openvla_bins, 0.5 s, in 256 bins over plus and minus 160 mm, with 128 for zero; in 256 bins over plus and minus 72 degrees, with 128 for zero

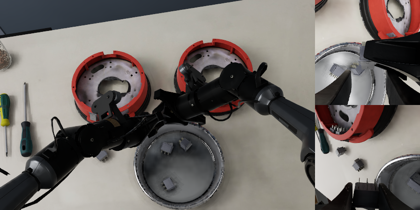R 7 29 781, -71 30 64, 70 41 58, 28. L -15 50 742, 56 -12 82, 71 -44 -55, 40. Camera 852, -4 -43 -90

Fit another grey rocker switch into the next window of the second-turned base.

128 127 128 128 128 128 0 129 127 130 127 128 128 104
